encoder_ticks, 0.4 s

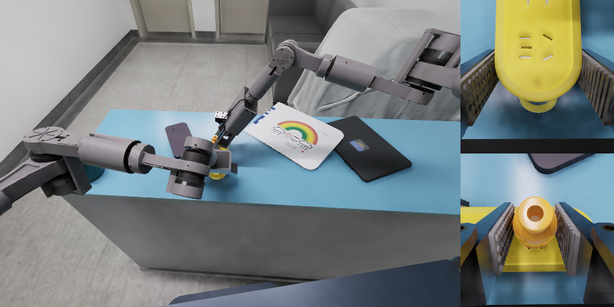R joints -26 69 42 -80 79 69 -21, 547 -26 57, 10 50 -86, 98 -19 1, 30. L joints 8 101 -17 -92 -44 97 -99, 468 -19 20, 50 -9 -86, -19 -98 0, 58. Torso joints 51. Base. Head -8 48. Camera 58 -7 556, 66 -9 -75, -14 -99 -1
1757,2833,2523,1136,2942,2833,1815,30,2144,3197,1857,1005,1542,3151,916,58,51,0,0,2048,1957,2593

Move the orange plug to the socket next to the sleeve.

1755,2834,2520,1137,2940,2832,1815,52,2144,3197,1857,1004,1542,3147,927,81,51,0,0,2048,1957,2591
